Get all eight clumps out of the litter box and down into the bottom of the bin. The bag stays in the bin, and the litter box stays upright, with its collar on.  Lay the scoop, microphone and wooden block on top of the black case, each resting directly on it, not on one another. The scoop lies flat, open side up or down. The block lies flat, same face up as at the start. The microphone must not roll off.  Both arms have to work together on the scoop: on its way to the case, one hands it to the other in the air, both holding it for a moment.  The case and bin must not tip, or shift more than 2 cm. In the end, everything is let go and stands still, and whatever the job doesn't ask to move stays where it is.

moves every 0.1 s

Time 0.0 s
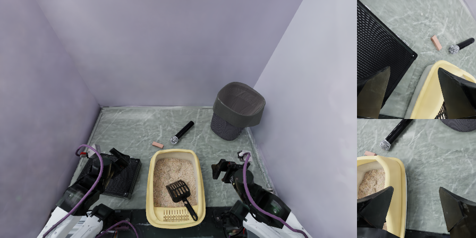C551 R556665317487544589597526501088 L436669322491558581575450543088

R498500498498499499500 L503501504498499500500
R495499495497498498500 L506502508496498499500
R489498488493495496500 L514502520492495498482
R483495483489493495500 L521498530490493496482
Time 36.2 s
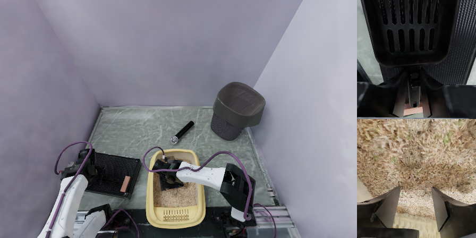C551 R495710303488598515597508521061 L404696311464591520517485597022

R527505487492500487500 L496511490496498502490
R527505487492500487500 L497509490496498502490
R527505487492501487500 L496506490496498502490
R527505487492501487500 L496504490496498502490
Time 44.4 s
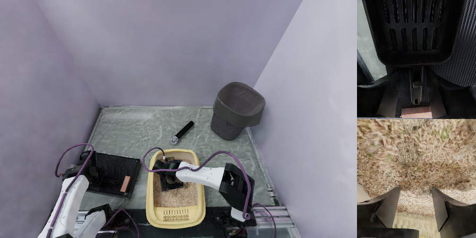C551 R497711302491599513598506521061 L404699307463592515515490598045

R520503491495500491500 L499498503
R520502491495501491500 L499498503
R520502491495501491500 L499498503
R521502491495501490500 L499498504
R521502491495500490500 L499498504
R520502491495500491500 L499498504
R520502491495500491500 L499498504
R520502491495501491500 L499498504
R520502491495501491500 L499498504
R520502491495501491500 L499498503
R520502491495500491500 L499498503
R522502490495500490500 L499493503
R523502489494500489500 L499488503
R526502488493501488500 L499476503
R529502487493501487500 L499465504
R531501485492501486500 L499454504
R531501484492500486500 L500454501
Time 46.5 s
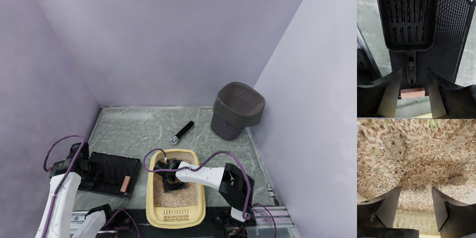C551 R500711300497599510598501521061 L403681309462591517515488598045

R523500489494500489500 L501481498
R523500490494500489500 L501484498
R522500490495500490500 L501487498
R521500490495501490500 L501486500
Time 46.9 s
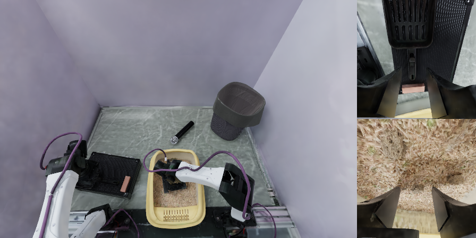C551 R501711299498600509598500521061 L403677308462591516515489598045

R521501490495501490500 L500486501
R522501490495501490500 L500488501
R522501491495500490500 L500488501
R522501491495500490500 L500488501
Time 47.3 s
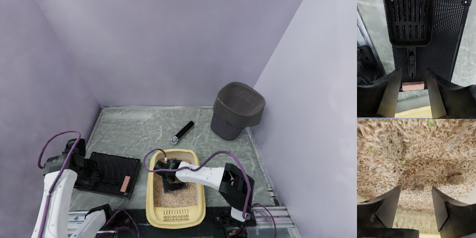C551 R501711299498600509598500521061 L403674308462591515515490598045

R522501491495501490500 L500489501
R521501490495501490500 L500492501
R521501490495501490500 L500494501
R522501490495500490500 L500495501
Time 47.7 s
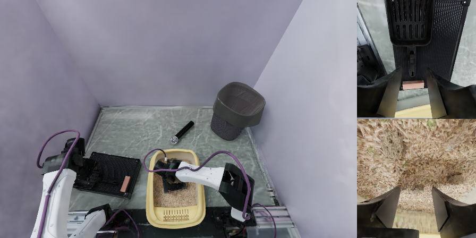C551 R501711299498600509598500521061 L403673308462591515515490598045

R522501491495501490500 L500495502
R522501491495501490500 L500495502
R522501491495501490500 L500495502
R522501490495500490500 L500495502
R521501490495500490500 L500495502
R520501490495500491500 L500495502
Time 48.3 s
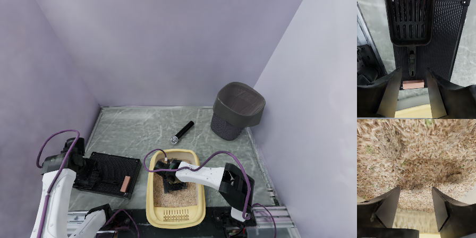C551 R502711299499600509598499521061 L403672308462591515515490598045

R519501491495500491500 L500497502
R519501492495500491500
R518501492495500491500
R518500491495500492500
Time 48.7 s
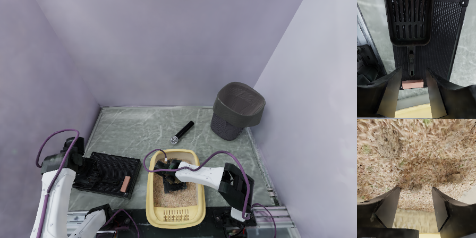C551 R502711299500600508598499521061 L403672308462591515515490598045

R517500492496500492500
R517499491496500492500
R517499491496500492500
R517499492496500492500
R517499493496501493500
R517499493496501493500
R517499492496500493500
R516499492496500493500
R516499492496500493500
R516499492496500493500
R516499492496500493500
R517501491495500492500
R517504491495500491500
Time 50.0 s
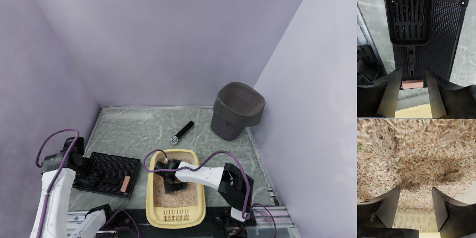C551 R503711298502600507598497521061 L403672308462591515515490598045

R515505492496500492495
R512505494496500493495
R510503495497500494490
R510502496497500495494
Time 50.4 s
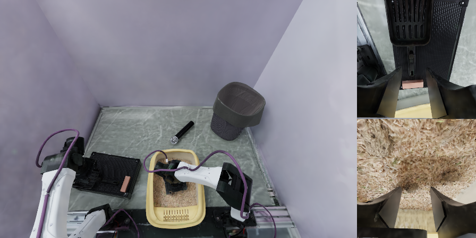C551 R504712298504600506598495521053 L403672308462591515515490598045

R511502495498500495500
R511502495498500495500
R511502495498500495500
R511502496498500495500
R511502496498500495460
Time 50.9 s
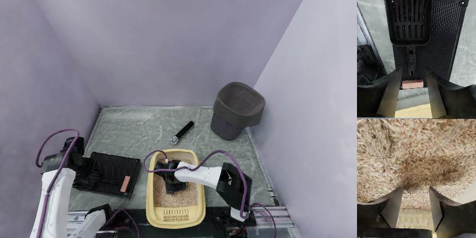C551 R504712298504600506598495521045 L403672308462591515515490598045

R511502496498500495460
R511502495498500495462
R511502495498500495482
R510502496498500495482
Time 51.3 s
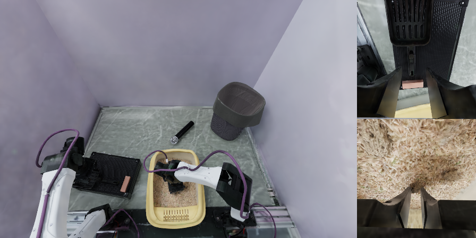C551 R504712297504600505598495521019 L403672308462591515515490598045

R510502497498500495482
R509502497498500496490
R509501496498500496490
R508501497498500496490
R508501497498500496490
R508501497498500496490
R508501497499500496490
R507501497499500496490
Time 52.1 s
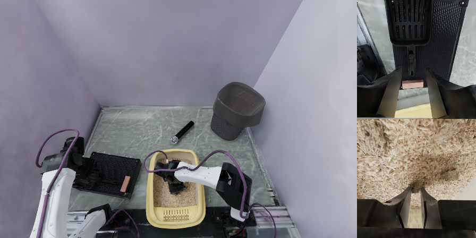C551 R505712297506600505598493521019 L403672308462591515515490598045

R507501497499500497490
R506501498
R506501499
R505501498
R505501498
R505501498
R505501498
R505501498
R505501498
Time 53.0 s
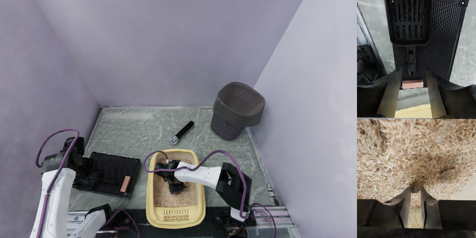C551 R506712297507600504598492521019 L403672308462591515515490598045

R504501499
R503501499
R503501500
R502501500
R502501500
R502501500
R502501500
R502501500
R502501500
R500497500501500501490
R499494501502500503490
R495483503504500508490
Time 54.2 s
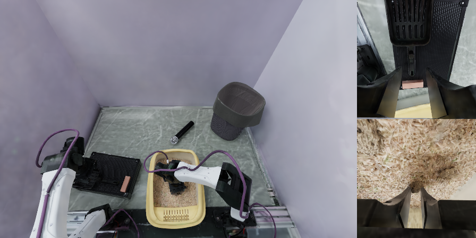C551 R506712296507600504597492521019 L403672308462591515515490598045

R491472505506500513490
R486456507510500520490
R480444510512500526490
R481435510513500529490
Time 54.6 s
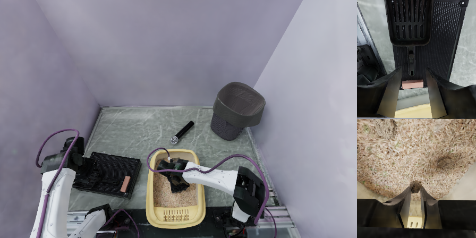C551 R505701297493599511598505521019 L403672308462591515515490598045

R483431509513500529490
R490430511512500526490
R495429512512500524490
R504435522512501518490
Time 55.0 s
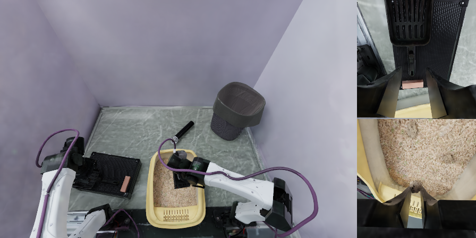C551 R504682300471593522595524520019 L403672308462591515515490598045

R511438530513501514490
R517449535512501509490
R522460536512501504490
R523467534511500501490
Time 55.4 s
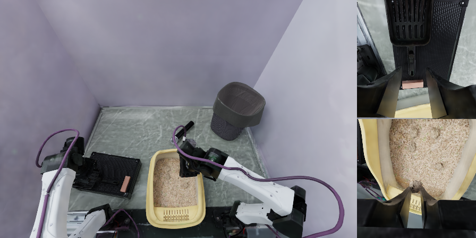C551 R510670310467589532594529517019 L403672308462591515515490598045

R514474524510499501490
R515473526511499502490
R517471529512499501490
R521466535513500502490
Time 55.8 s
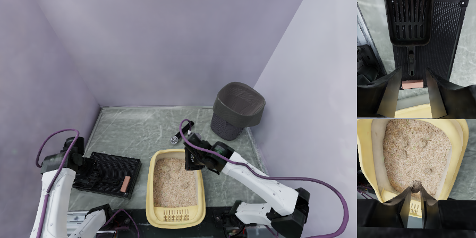C551 R517666318471588536595525516019 L403672308462591515515490598045

R515468530513500503490
R514470528513499502490
R516470529513499501490
R520466536514500501490
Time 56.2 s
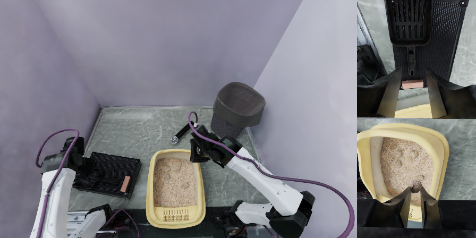C551 R523661326473586543596523515019 L403672308462591515515490598045

R515469531513500502490
R515472530512500500490
R516474531512500499490
R520470538513501499490
